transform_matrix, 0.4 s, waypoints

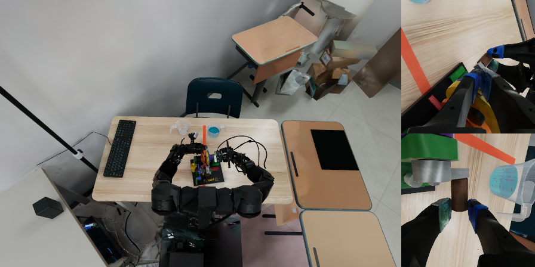R 384 -101 81, 54 46 -71, 74 14 65, 17. L 389 -11 127, 35 -78 -51, -38 -62 69, 0. Camera -172 31 1268, 50 0 -87, 3 -100 2
right matrix: -0.396 0.745 0.537 0.384 0.879 0.140 0.455 -0.101 0.264 0.653 -0.710 0.081; gripper: 0.017
left matrix: 0.857 -0.377 0.352 0.389 0.051 -0.618 -0.785 -0.011 0.513 0.690 -0.510 0.127; gripper: 0.000

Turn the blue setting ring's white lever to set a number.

right matrix: -0.396 0.744 0.538 0.384 0.879 0.139 0.456 -0.101 0.265 0.653 -0.709 0.081; gripper: 0.000
left matrix: 0.860 -0.372 0.349 0.374 0.062 -0.603 -0.795 -0.015 0.507 0.706 -0.495 0.143
